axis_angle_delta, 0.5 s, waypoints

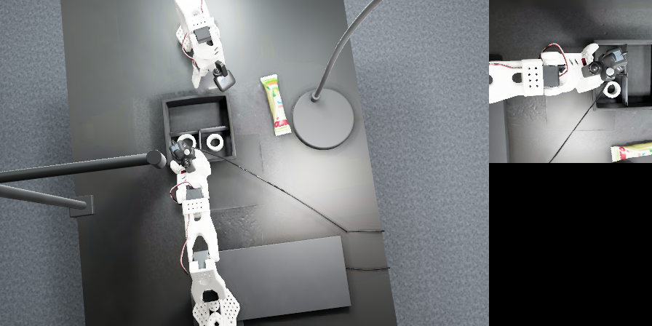R -23 -205 69, -5 31 -95, -95 -31 -5, 45. L 36 -16 80, 6 -69 -73, -92 -31 22, 50. Camera -82 179 1241, -1 -14 -99, -100 8 0

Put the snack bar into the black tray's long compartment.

right position: -9.8 3.5 0.4; rotation: -1.00 0.01 0.05 8.2; gripper: 4.4
left position: -1.5 13.4 0.1; rotation: 1.00 0.07 -0.03 21.4
